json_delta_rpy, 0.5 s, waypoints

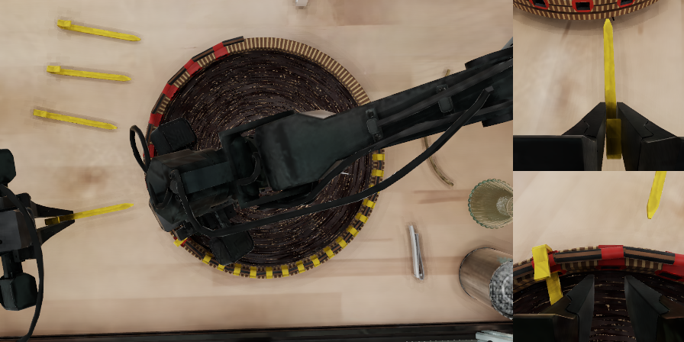R -171 94 43, -28 55 -79, 89 46 0, 20. L -185 243 56, 9 -63 -77, -99 -15 1, 7. Camera -127 -4 701, 0 -1 -100, -2 -100 1

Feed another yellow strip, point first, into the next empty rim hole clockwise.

{"right": {"position": {"x": -2.0, "y": 3.6, "z": -0.8}, "grip": 0.26}, "left": {"position": {"x": -46.6, "y": -31.3, "z": -5.4}, "rotation": {"roll": -0.3, "pitch": 0.0, "yaw": 18.8}, "grip": 0.00}}
